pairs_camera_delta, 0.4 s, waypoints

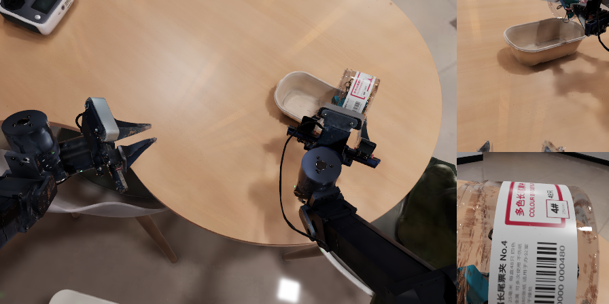R 226 -67 708, 46 -77 45, 89 39 -26, 68. L -145 -31 651, 86 -31 40, 45 83 -33, 26. Camera 760, -1 -36 -93

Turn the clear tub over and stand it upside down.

R: position x=-10 y=-6 z=+3 rotation rx=-8.4 ry=+12.6 rz=-7.1 grip=-41 | L: position x=-1 y=+3 z=+6 rotation rx=-1.1 ry=-0.5 rz=-0.1 grip=+1
